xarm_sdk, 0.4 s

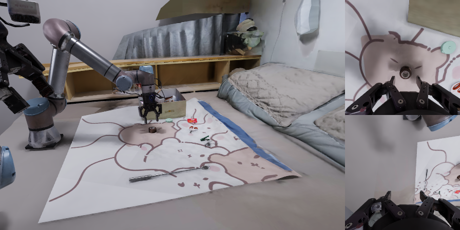R 379 -371 421, 48 0 -88, 1 100 0, 88. L 589 343 71, 6 -18 -98, 94 34 -1, 68. Camera 570 -731 522, 12 93 -36, 99 -13 0
right.set_servo_cartesian([378.6, -370.8, 420.6, 179.7, 28.8, 179.5])
right.set_gripper_position(850)
left.set_servo_cartesian([588.7, 343.0, 71.0, -179.6, 10.6, 109.8])
left.set_gripper_position(656)

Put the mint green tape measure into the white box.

left.set_servo_cartesian([591.2, 344.4, 73.7, -179.8, 10.5, 109.7])
left.set_gripper_position(659)
